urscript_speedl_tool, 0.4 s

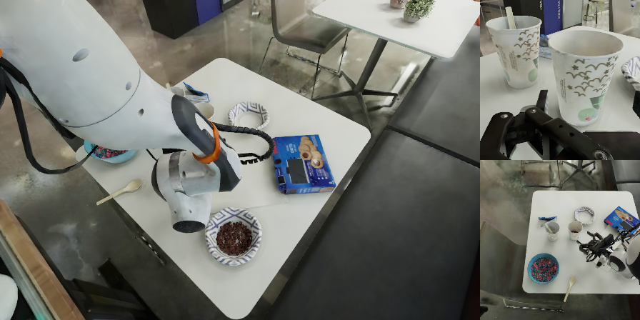R -127 572 501, -4 23 97, 100 1 4, 87. Camera 650, -1 82 57, 100 1 0

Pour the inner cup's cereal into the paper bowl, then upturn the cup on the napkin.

speedl(in_tool([-0.016, 0.000, 0.007, 0.00, 0.00, 0.00]), a=5)
rq_move(3)
